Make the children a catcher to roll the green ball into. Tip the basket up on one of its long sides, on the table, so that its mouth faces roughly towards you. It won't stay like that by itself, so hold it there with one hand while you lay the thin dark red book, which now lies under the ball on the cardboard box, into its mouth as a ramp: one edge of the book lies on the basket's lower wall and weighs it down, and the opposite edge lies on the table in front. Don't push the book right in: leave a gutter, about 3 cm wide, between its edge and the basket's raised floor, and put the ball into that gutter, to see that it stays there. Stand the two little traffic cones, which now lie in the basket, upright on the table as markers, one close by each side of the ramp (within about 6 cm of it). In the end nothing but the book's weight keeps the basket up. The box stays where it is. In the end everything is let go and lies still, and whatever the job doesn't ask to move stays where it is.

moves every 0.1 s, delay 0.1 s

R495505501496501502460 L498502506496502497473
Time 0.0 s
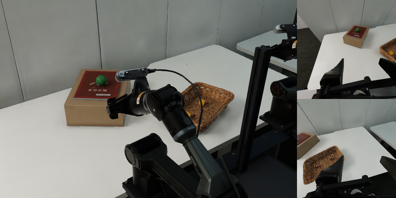C532 R612630547465555576593509536101 L483626454457555572588510546101

R491511502491501505460 L497503511492504494473
R479524505477504508460 L491508531482507487487
R470535508466507511475 L486510547475510482500
R464539509459511511488 L482512564475510483500
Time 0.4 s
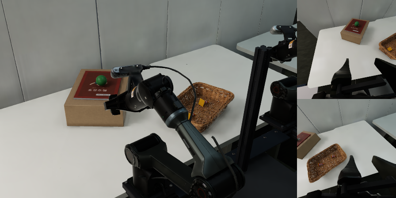C532 R610633547465562570593515534054 L482628458463565566590508542075

R464540508457515509500 L480514572479508486500
R464540508456519505500 L477515577484504491500
R462540509455523503500 L474516579489502494500
R459537510458527502500 L474516584495501497500
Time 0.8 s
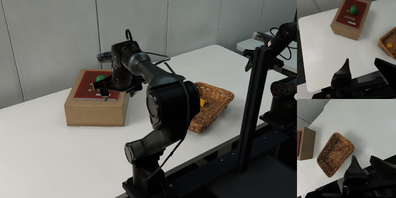C532 R598650548469590531594533501042 L474634483485588545595500531075

R457535512461529501500 L474517586
R451535513465532501500 L474518585502499501500
R446535515468534500500 L475515583505499502500
R442536516472537499500 L476515582507498503500
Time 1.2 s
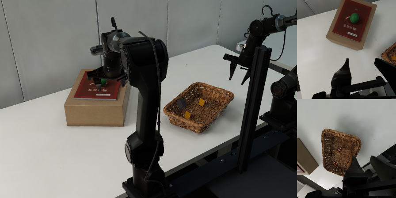C532 R586662550475597500590523463042 L466641507488591541595499531075

R440536517475540499500 L476515582509498503500
R452528513482533499500 L477514580510498503500
R465520510488524499500 L477513578511498504500
R481510506494513500500 L484509559510498503500
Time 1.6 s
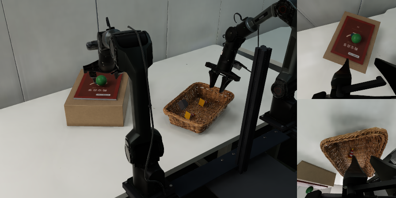C532 R567675555473594481564503423042 L456647536484586548594499533075

R491504503497506500500 L490506541508499502500
R496501501 L496502522505500501500
R497500501 L499499512
R498499501 L501499507
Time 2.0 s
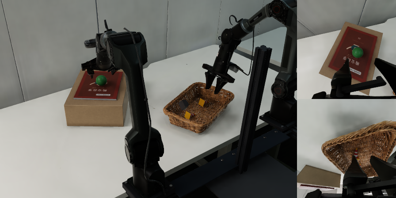C532 R564677555472594480558500419042 L452650548482583553594499534075

R498500502 L501499505
R498500501 L501499505
L502499505
L502499504
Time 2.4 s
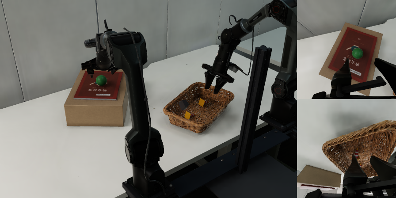C532 R564677556472594480558500418042 L452650549481582554594499534075

L502499503
hold
hold
hold
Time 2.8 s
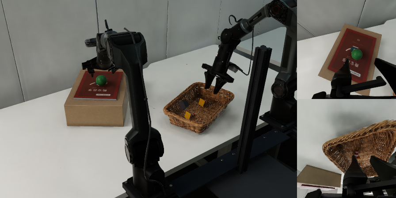C532 R564677556472594480557500418042 L452649549481582555594499533075

hold
R498503499 L499506502
R496507498 L497511505
R492516496500498500500 L495523511
R488523493500497500500 L493531516
R487527492500496500500 L492531516
